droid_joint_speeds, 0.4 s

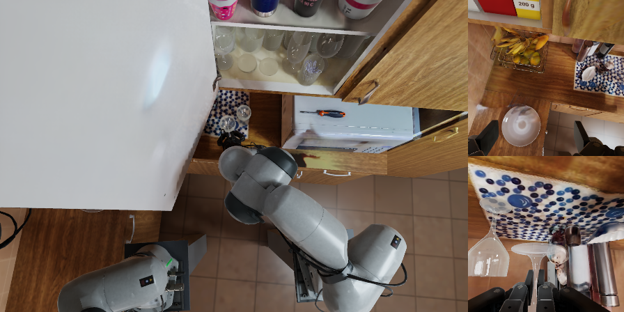R joints 48 77 -8 -97 -143 128 2, 552 6 149, 87 12 -47, -14 99 0, 10. L joints 13 -50 24 -153 5 130 29, 345 526 760, 47 1 -88, 2 -100 0, 89. Camera 160 4 1496, 19 -1 -98, -6 -100 0

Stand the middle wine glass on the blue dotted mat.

[-0.07, 0.43, 0.03, 0.54, 0.03, 0.06, -0.13, 1.00, 0.00, 0.00, 0.00, 0.00, 0.00, 0.00, 0.00, 0.00]
